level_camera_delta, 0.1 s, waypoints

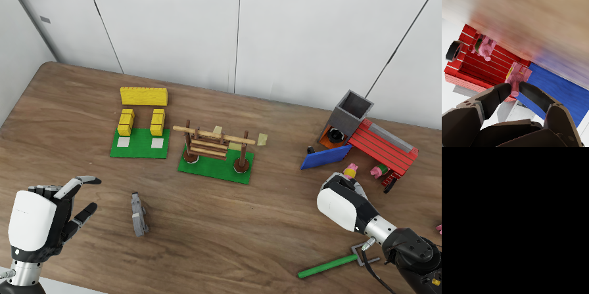R 304 718 299, 45 22 87, -83 47 31, 8, tips -6 142 175, -4 169 169, -12 129 110, -34 125 105, -51 127 109. L -248 599 217, 61 60 52, 25 -76 60, 45, tips 55 123 171, 51 189 164, 41 132 105, 62 129 97, 78 128 96. Camera 764, 0 88 48, 100 0 0

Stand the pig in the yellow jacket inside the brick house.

R511505503498500499492t500500500i500500500 L501500499499501500504t500500500i500500500m500500500r500500500l500500500
